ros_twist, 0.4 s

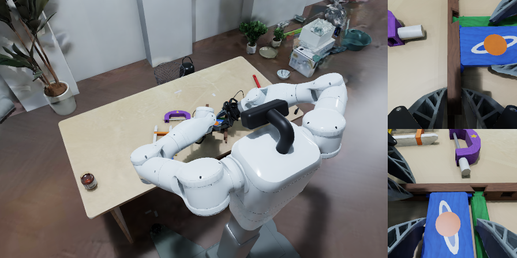R 471 -135 33, 37 62 -70, 85 -53 -2, 59. L 449 -46 26, 39 -24 -89, -53 -85 0, 16. Camera -277 364 1099, 56 -27 -78, -43 -90 0

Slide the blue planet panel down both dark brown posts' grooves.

right_twist: {linear: {x: 0.020, y: -0.012, z: 0.001}, angular: {x: 0.00, y: 0.00, z: 0.00}}
right_gripper: {position: 0.059}
left_twist: {linear: {x: 0.000, y: 0.001, z: 0.000}, angular: {x: 0.00, y: 0.00, z: 0.00}}
left_gripper: {position: 0.000}
